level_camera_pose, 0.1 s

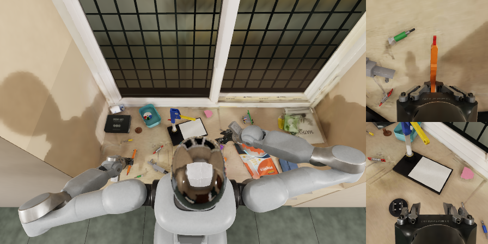R 190 1110 546, -39 82 41, 67 -5 74, 50. L -352 1264 464, 10 88 47, -98 1 18, 11. Camera 1309, -2 86 50, 100 2 0
R547777386461582541567495574050 L412816366510588547402501518011

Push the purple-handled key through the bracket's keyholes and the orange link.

R552782386462583540566494575050 L412816367510587548402501518000
